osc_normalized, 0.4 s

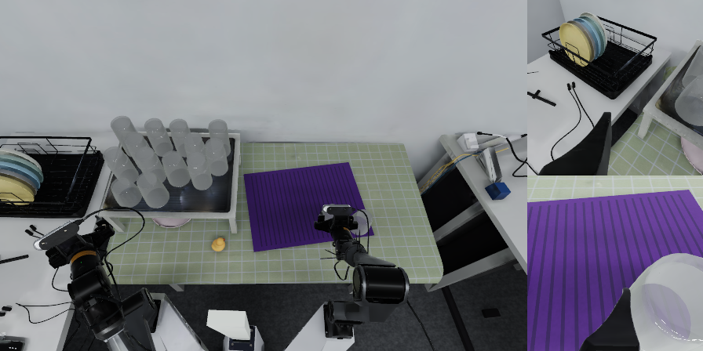R 326 -304 100, 77 2 -63, 2 -100 0, 71. L 154 414 341, 70 55 -46, 62 -79 0, 91. Camera -114 -50 1084, 52 -1 -86, 2 -100 2

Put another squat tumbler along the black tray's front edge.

[-0.082, 0.252, 0.215, -0.004, 0.000, 0.200, -0.01, 0.000, 0.000, 0.000, 0.000, 0.000, 0.000, -0.82]
